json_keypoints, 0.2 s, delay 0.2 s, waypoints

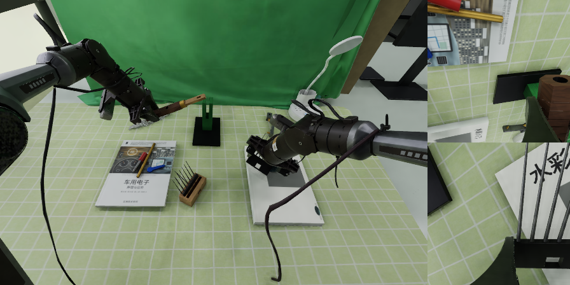R 352 -116 73, 40 12 -91, -44 -85 -31, 73. L 461 211 143, 26 -40 -88, 96 12 24, 28. Camera 13 38 515, 67 -2 -74, 1 -100 4
{"right": {"points": [303.7, -131.2, 182.2, 372.0, -76.8, 87.6, 331.3, -155.9, 58.9]}, "left": {"points": [429.1, 258.5, 248.0, 484.0, 213.6, 148.3, 437.8, 207.7, 137.0]}}

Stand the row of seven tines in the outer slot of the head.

{"right": {"points": [299.3, -120.2, 193.9, 366.6, -73.9, 102.1, 355.5, -122.3, 84.6]}, "left": {"points": [428.9, 259.0, 247.9, 471.5, 212.2, 145.5, 452.3, 209.7, 140.5]}}
